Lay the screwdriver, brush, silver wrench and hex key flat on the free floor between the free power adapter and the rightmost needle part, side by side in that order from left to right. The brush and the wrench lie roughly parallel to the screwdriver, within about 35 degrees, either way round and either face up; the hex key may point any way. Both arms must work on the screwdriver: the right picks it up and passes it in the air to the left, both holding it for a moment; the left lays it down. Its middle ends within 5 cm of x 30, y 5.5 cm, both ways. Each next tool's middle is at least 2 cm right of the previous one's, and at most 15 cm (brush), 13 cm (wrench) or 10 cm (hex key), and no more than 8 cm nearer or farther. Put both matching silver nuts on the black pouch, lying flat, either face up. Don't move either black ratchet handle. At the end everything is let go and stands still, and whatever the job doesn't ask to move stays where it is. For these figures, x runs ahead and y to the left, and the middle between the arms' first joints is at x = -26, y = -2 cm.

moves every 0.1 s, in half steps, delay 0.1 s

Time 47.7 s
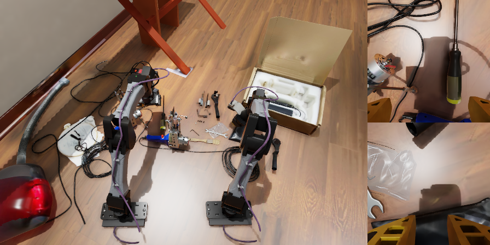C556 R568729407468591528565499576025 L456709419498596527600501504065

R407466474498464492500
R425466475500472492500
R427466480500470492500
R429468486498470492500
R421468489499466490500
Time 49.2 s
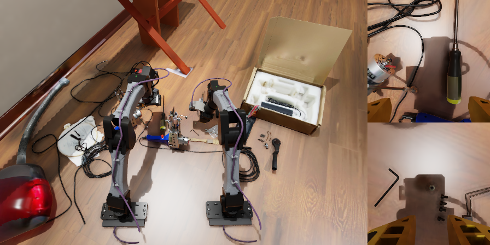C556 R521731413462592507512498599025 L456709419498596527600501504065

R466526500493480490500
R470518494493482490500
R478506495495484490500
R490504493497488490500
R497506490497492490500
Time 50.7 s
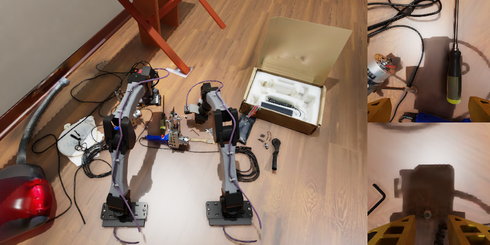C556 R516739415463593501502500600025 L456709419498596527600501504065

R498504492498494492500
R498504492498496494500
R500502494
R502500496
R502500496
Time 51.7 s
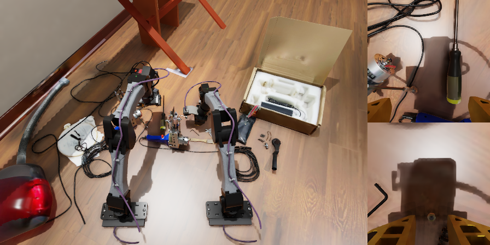C556 R515740414467594499499501600025 L456709419498596527600501504065

R500496502
R500496502
R500496502
R496502504
R494508506
R494514504
R494520504
R496522504
R496526504
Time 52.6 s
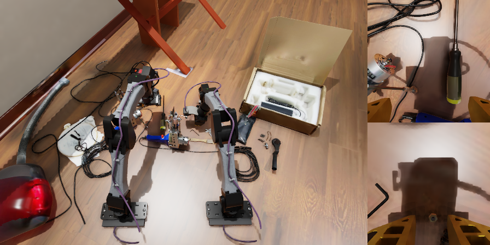C556 R515741413467594498499501600025 L456709419498596527600501504065

R498530502
R500534498
R502534496
R502526502
R502524502
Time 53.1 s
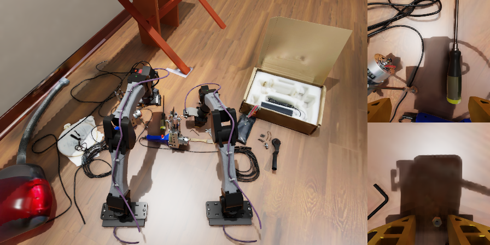C556 R515743412467594498499502600025 L456709419498596527600501504065

R502524500502500502492
R502524500502500502492
R502524498502500502491
R502524496500500502495
R502524494498500500494
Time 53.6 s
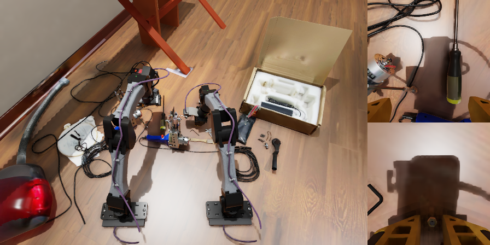C556 R515743414466594500499500600015 L456709419498596527600501504065

R502524494
R502524494498500500488
R502524494498500498490
R502524494496500498494
R504524494496500498494
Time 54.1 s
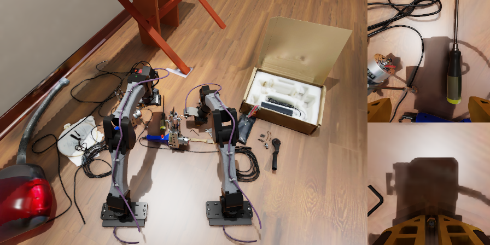C556 R515743413465594501500499600007 L456709419498596527600501504065

R504524492496500498494
R502524494
R502524492
R504524492
R504524492
R504524492496500496494
R504524492496500496494
R504524492496500496494
R504524492494500496494
R502524492494500496494
R504524492496500496494
R504524494
R502524494
R502524492496500496494
R502494496494500496494
R500466500494500496494
R520446495496506496494
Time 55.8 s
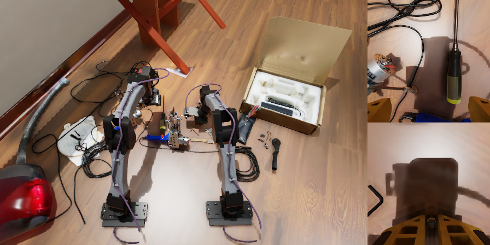C556 R515743413465594501500499600007 L456709419498596527600501504065

R541428488498512496494
R565424478500516498494
R586418475504522498494
R598414478508524498494
R595418486512524499494
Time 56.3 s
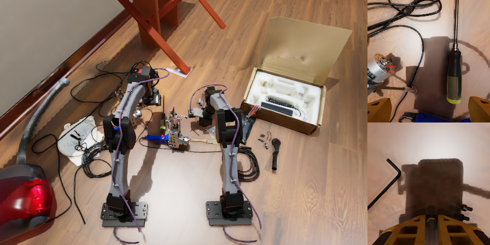C556 R524741409466594497506505600007 L456709419498596527600501504065

R589428489514522497494
R587436493516520497494
R590438499516522497494
R594438506518522497494
R594438508518522497494
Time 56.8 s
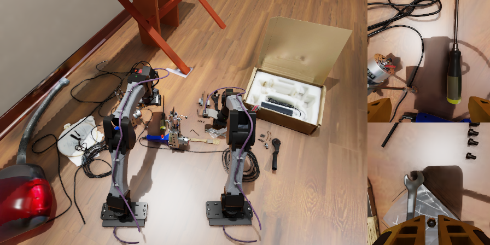C556 R542737403466594501522507597007 L456709419498596527600501504065

R594436506518520497494
R592434506518520495494
R592430506516520495494
R590430505514518497494
R586432505514516497494
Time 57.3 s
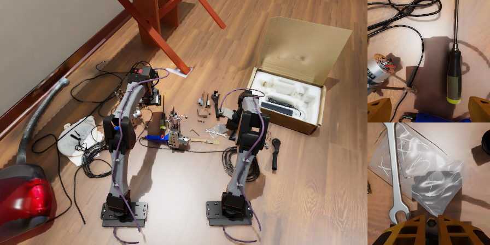C556 R560735401467594508537505593007 L456709419498596527600501504065

R576430505512514497494
R562432506512512497494
R540436506510508497494
R532446506508506498494
R528452506508504498494
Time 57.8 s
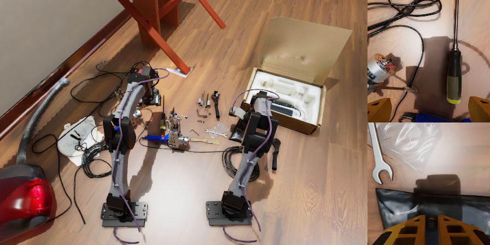C556 R573733400469594513545502589007 L456709419498596527600501504065

R530456506508504498494
R530460506508504498494
R526464508506504498494
R524466507506504498494
R523468509506504498494
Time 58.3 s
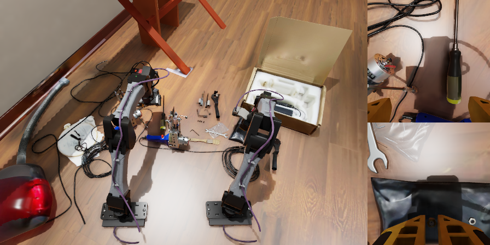C556 R577732400470594515547501588007 L456709419498596527600501504065

R524472507506504498494
R520472507506504500494
R515472509506502500494
R511472511
R507472512
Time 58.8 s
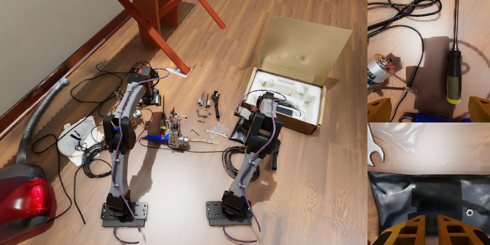C556 R579732399470594516549501587007 L456709419498596527600501504065

R507472512
R507470512
R506474508
R502482502
R496490498
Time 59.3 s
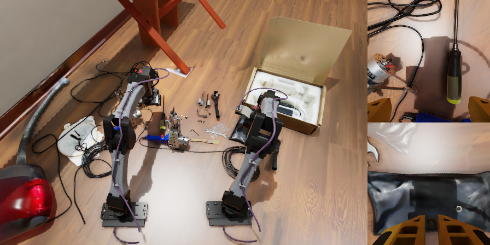C556 R580730401471594518549498587007 L456709419498596527600501504065

R496492498
R496492500
R498494502
R500494504
R500494504
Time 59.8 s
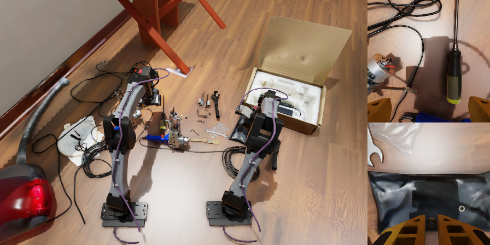C556 R580729400470594517549500587007 L456709419498596527600501504065

R502494502
R500496502
hold
R500496502
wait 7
R502512498
R500530496
R500542494
R500554494
R502548498
R504542502
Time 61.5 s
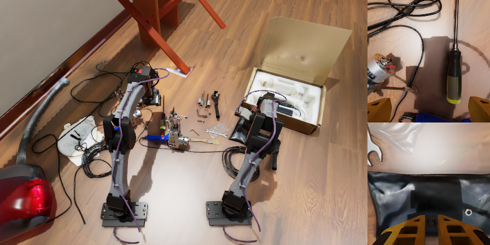C556 R579733399469594517549500587007 L456709419498596527600501504065

R502534502502500498514
R502530498500500498508
R500528496498500500517
R500528496498500500509
R500526496498500500506
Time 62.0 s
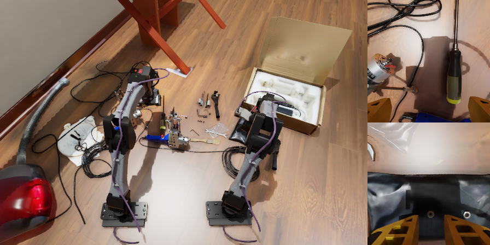C556 R580734400470594519549498587022 L456709419498596527600501504065

R500526494
R500524494
R500518496
R502504498
R500494498
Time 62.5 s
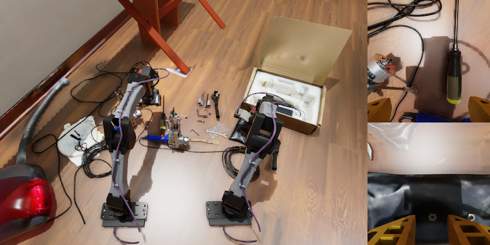C556 R580736400470594519549498587025 L456709419498596527600501504065

R500470498
R500446498
R475444488496494500521
R449448479496486500521
R424464465494480500512
R406472460494476500500
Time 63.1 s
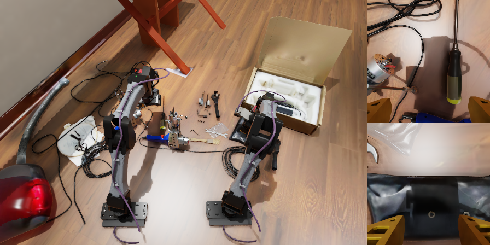C556 R579733400470594519548498588045 L456709419498596527600501504065

R410480460494476500500
R438482472496484498500
R457490479500488496500
R467494486502490496500
R471498490504490496500
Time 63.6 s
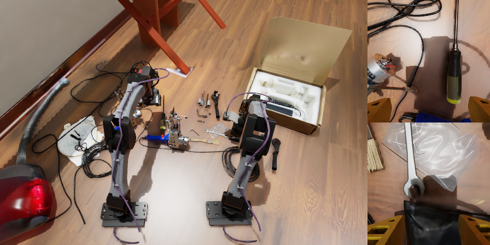C556 R563734394466594510536503593045 L456709419498596527600501504065

R474496496504490494500
R480492501506492494500
R482488501506492494500
R484488501506494494500
R484486501506494494500
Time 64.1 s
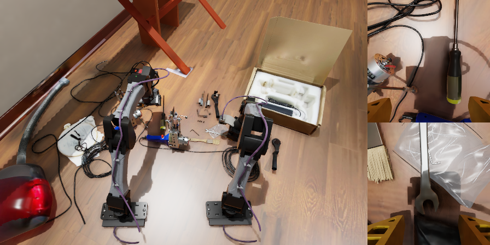C556 R559737392466594508533504594045 L456709419498596527600501504065

R484488499506494494500
R488484501506494494500
R492482502506496494500
R496478504506496494500
R496478504504496494500
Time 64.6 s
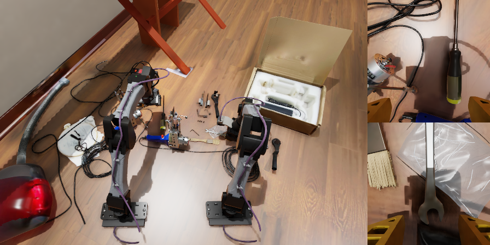C556 R557739391466594508531503595045 L456709419498596527600501504065

R496478504504496494500
R498478502504496494500
R498480502504498494500
R502486500
R502496498
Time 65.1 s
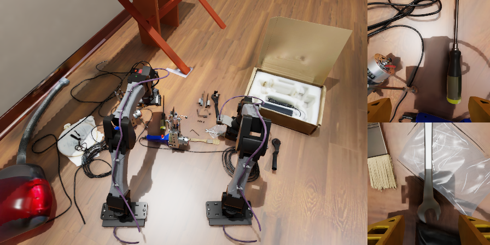C556 R556736392467594510530500595045 L456709419498596527600501504065

R500502496
R500504496
R498504496
R498504496
R498502496
R498502496
R498504496
R498502496
R498502496
R502514494
R504526492
R506536492
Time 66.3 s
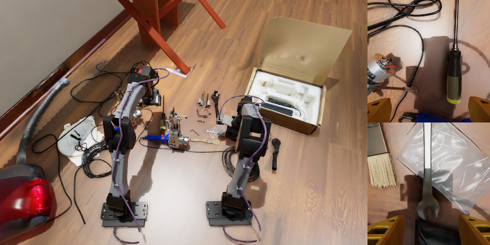C556 R557736392468594510530500596045 L456709419498596527600501504065

R508540498
R510538507
R511540511
R511540511
R513542509
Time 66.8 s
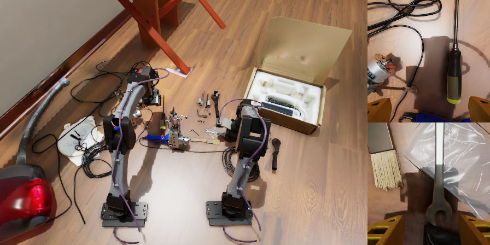C556 R556739390468594508530501596045 L456709419498596527600501504065

R514536507
R514534505
R514534503
R514536499
R514532501502500500494
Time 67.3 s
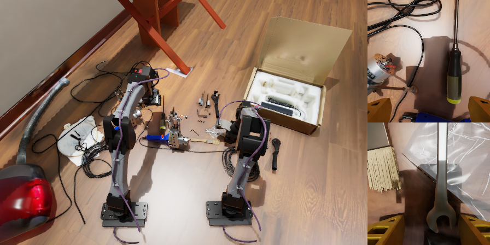C556 R556742389468594508529501596045 L456709419498596527600501504065

R516526505502500500494
R516522507502500500489
R516524507502500500493
R514522507502502500489
R514524507502502500493
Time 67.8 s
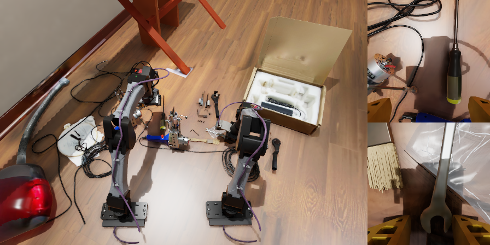C556 R556743389468594509528501596032 L456709419498596527600501504065

R514522503500502500470
R512522501498502500473
R510522499498502498475
R510522499498502496475
R510522497496502496475
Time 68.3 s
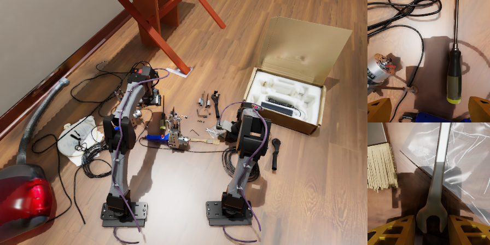C556 R557743389466593510529500596026 L456709419498596527600501504065

R510522497
R510522497
R510522497
R510522497
R510522497
R510522497
R510522497
R510522497
R510522497
R510522497
R510522497
R510522497
R510522497
R506502500
R502480506
R499464512
R497450514
R495452512
R492462504
R490472497
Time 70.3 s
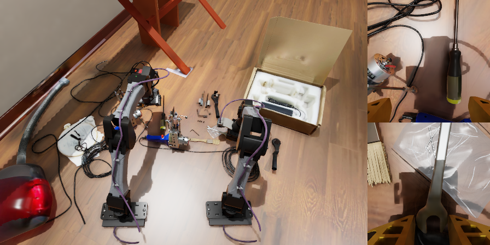C556 R558741391468594511529499596026 L456709419498596527600501504065

R490474499
R490474501
R490472503
R492474504
R492478506
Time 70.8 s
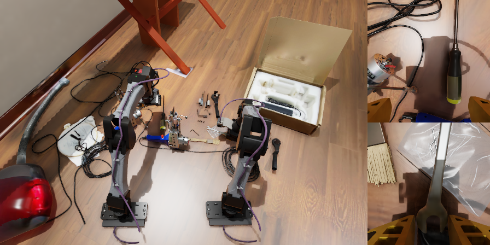C556 R558739391468594509530501596026 L456709419498596527600501504065

R496484502
R498486502
R500486504
R502488506
R502494504
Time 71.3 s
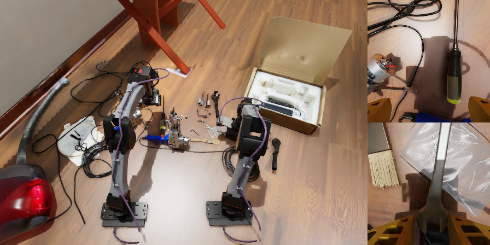C556 R557738391468594508530502595026 L456709419498596527600501504065

hold
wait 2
R490492507502506502490
R481482513502514502490
R456476529500528504490
R437472542500538506490
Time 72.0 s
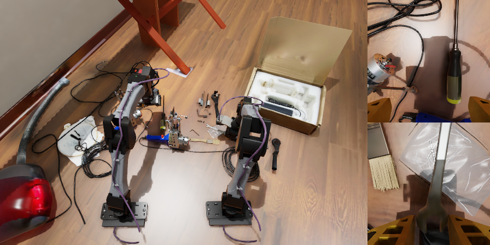C556 R555736391468594510533502594026 L456709419498596527600501504065

R441478545502536506490
R439482550502542506490
R440482558504546506490
R444482563508544506490
R440484568508544506490
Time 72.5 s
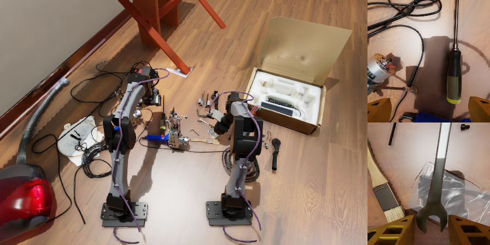C556 R542732396468594512552507585026 L456709419498596527600501504065

R438488570508546504490
R444490569508544504490
R440496570508546504490
R439504572504548504490
R446510571504546504490
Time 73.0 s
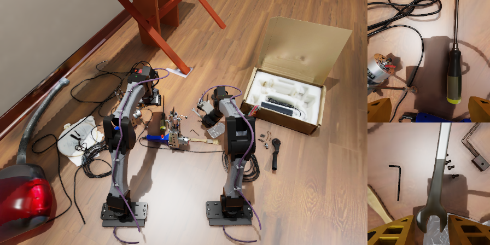C556 R528727404468593520569508571026 L456709419498596527600501504065

R441520575504546504490
R440528570502548504490
R448530567502546502490
R443532573502548502490
R441534575504550504490
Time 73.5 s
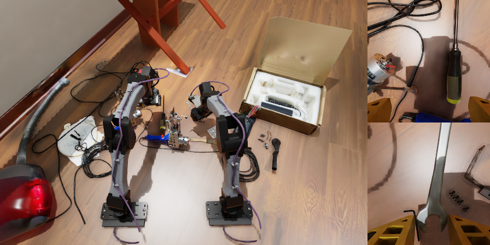C556 R515725412471592526584511553026 L456709419498596527600501504065

R452536571504544502490
R458554560504540502490
R471564554504536502490
R477568551506532500490
R487566547506524498490
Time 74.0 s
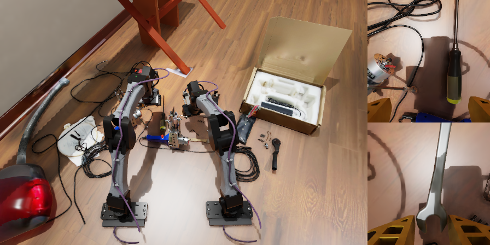C556 R505728418475592529593514535026 L456709419498596527600501504065

R493558544506516498490
R497552542508510498490
R500542538508506498490
R500542536508504496505
R500544534508504496500
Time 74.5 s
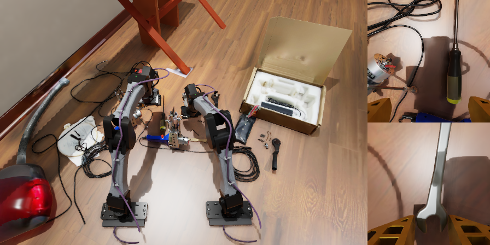C556 R503735419477593528595516526026 L456709419498596527600501504065

R502548534506504496500
R502550530506504496500
R500550530506504496500
R502544530506504496500
R500540530506502496500
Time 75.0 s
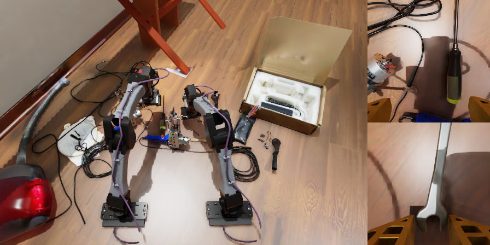C556 R503738420477594527595516526026 L456709419498596527600501504065

R500538530508502496500
R502536528508502496500
R502534526508502496500
R502534526508502496500
R503530524506502496500
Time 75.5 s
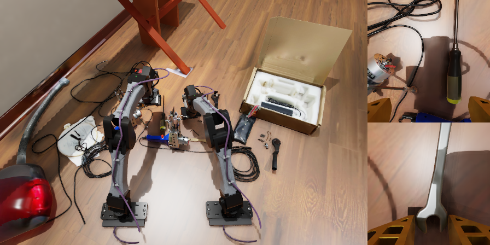C556 R503739421478594528596515525026 L456709419498596527600501504065

R501518520506502498500
R499504516506500500500
R499500512
R500500506
hold
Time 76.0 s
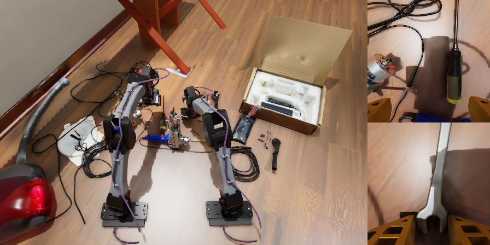C556 R503743424479593530596513525026 L456709419498596527600501504065

hold
hold
hold
R502500498500500500515
R500500498500500500514
R502500498498500500510
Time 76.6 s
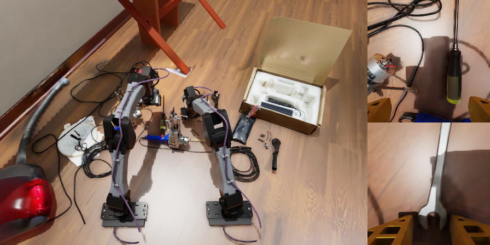C556 R503743424479593531596513525034 L456709419498596527600501504065

R502502494
R502502494
R502502494
R504488494
R506472494
R508454494
R510440495
R513442483498488498509
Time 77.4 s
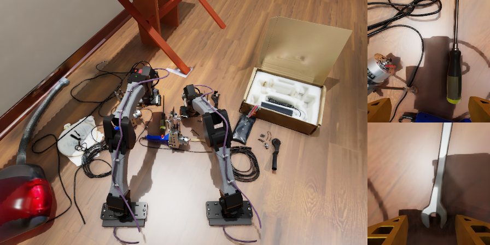C556 R503740425479593531596513525039 L456709419498596527600501504065

R520448471500478496509
R531452452500464496505
R538444438504452498500
R541444426504444498500
R537446422504440500500
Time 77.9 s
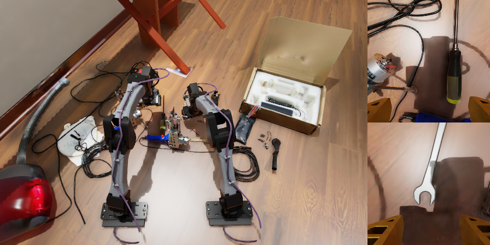C556 R507736422479594528593510536047 L456709419498596527600501504065

R533454420504436500500
R531460416504434500500
R531464414504434502500
R531464412504434502500
R531466412504434502500
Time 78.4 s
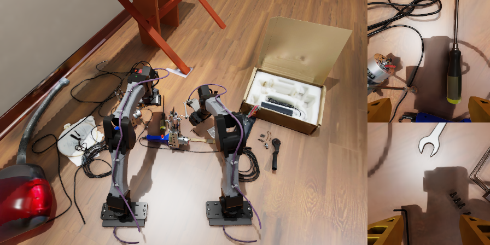C556 R517731410474594522574505567047 L456709419498596527600501504065

R530468410502434502500
R530472408502434502500
R530478406502434502500
R528486406500434504500
R524490409500438504500
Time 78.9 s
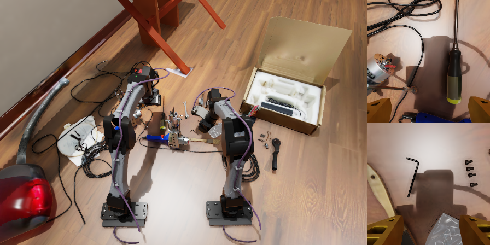C556 R526729398471595515547500588047 L456709419498596527600501504065

R513490425498450506500
R506498434498460506500
R499502446498468508500
R497508448498474508500
R497504456497480510500
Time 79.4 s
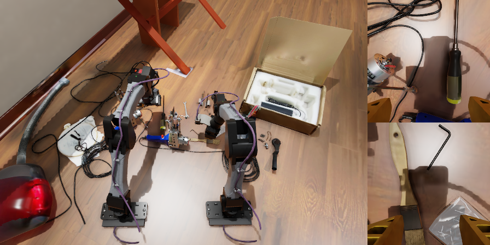C556 R531732390471595508524500597047 L456709419498596527600501504065

R494500464499484510500
R494498470501486510500
R494500472501486510500
R494500472501486510500
R493498476501488510500
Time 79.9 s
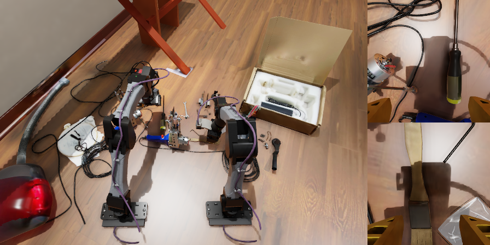C556 R532735387471596504516501599047 L456709419498596527600501504065

R491496475501492510500
R489494477501494510500
R489492477499496510500
R489488481499496510500
R489486481499496510500
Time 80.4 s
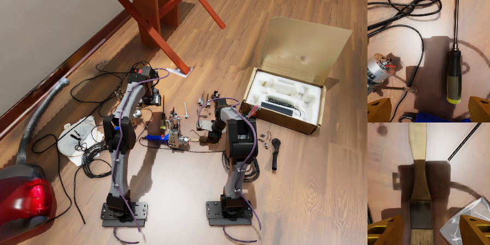C556 R533737386471596504514500599047 L456709419498596527600501504065

R489486481499496510500
R491488481500498508500
R493488488500498506500
R494492492
R498496494
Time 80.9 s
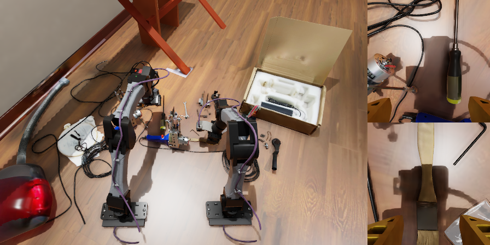C556 R531736385467594504512500599047 L456709419498596527600501504065

R500500494
R500500494
R500500494
R500500494
R500500494
hold
